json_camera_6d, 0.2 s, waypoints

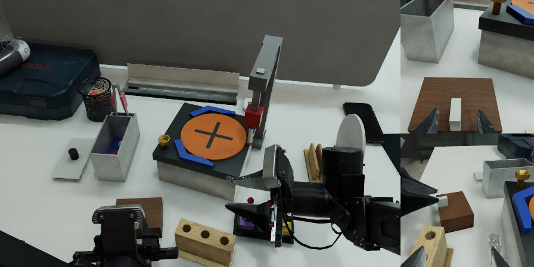R 64 110 562, -95 -2 30, 23 -68 69, 49. L -124 169 586, -3 -45 89, 100 -4 2, 32. Camera 606, 0 -72 -70
{"right": {"position": [0.064, 0.110, 0.562], "rotation": [-0.194, -0.731, -0.654, 0.229, -0.682, 0.694], "gripper": 0.049}, "left": {"position": [-0.124, 0.169, 0.586], "rotation": [-0.027, -0.893, -0.450, 0.999, -0.038, 0.015], "gripper": 0.032}}

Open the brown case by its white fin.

{"right": {"position": [0.064, 0.110, 0.563], "rotation": [-0.206, -0.733, -0.649, 0.237, -0.681, 0.693], "gripper": 0.050}, "left": {"position": [-0.126, 0.164, 0.583], "rotation": [-0.008, -0.888, -0.459, 0.999, -0.027, 0.033], "gripper": 0.031}}
